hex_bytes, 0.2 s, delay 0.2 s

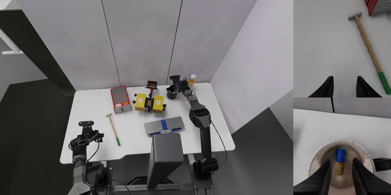R 214 979 726, -11 87 49, 98 1 20, 27. L -318 896 326, -2 86 52, 100 -1 6, 29. Camera 1072, 0 84 55, 100 0 0

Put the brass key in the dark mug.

84D803774800800800BD8800800800800800800B4F
